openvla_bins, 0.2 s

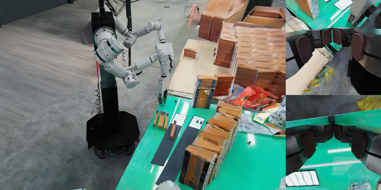R 174 80 2199, 2 83 56, 48 -50 72, 17. L 239 -186 2249, 21 97 -9, -92 17 -36, 13. Base. Camera 1313, 0 -83 -56

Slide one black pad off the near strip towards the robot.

126 128 128 128 128 128 43 128 128 128 128 128 128 30 128 128 128
